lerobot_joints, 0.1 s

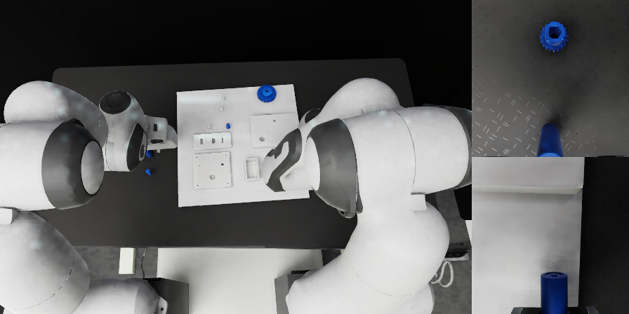R joints 6 17 -2 -159 5 175 40, 365 -232 40, -1 0 -100, 7 -100 0, 13. L joints -2 18 -2 -149 1 167 39, 426 222 55, -1 0 -100, 3 -100 0, 47. Camera 15 -39 1057, 35 0 -94, -4 -100 -1
{"right_j1.pos": 6.0, "right_j2.pos": 17.0, "right_j3.pos": -1.9, "right_j4.pos": -159.0, "right_j5.pos": 5.1, "right_j6.pos": 175.4, "right_j7.pos": 40.4, "right_grip.pos": 17, "left_j1.pos": -2.1, "left_j2.pos": 18.4, "left_j3.pos": -1.5, "left_j4.pos": -148.9, "left_j5.pos": 1.2, "left_j6.pos": 166.7, "left_j7.pos": 38.6, "left_grip.pos": 61}

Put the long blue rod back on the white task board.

{"right_j1.pos": 5.0, "right_j2.pos": 20.7, "right_j3.pos": -1.0, "right_j4.pos": -157.6, "right_j5.pos": 5.6, "right_j6.pos": 178.2, "right_j7.pos": 39.9, "right_grip.pos": 0, "left_j1.pos": -2.6, "left_j2.pos": 21.8, "left_j3.pos": -0.8, "left_j4.pos": -147.7, "left_j5.pos": 1.8, "left_j6.pos": 169.2, "left_j7.pos": 38.3, "left_grip.pos": 62}
